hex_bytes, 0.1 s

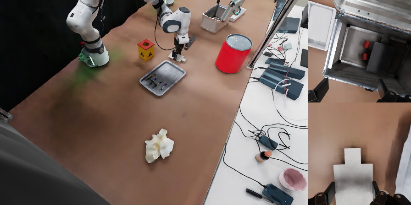R 172 846 990, -1 100 1, -54 1 -84, 68. L 556 688 1509, 0 100 0, -47 0 -88, 87. Camera 868, 0 83 56, 100 0 0

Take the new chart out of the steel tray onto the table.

7FA80182B800800800AC27B18A57E18027FB8B400B
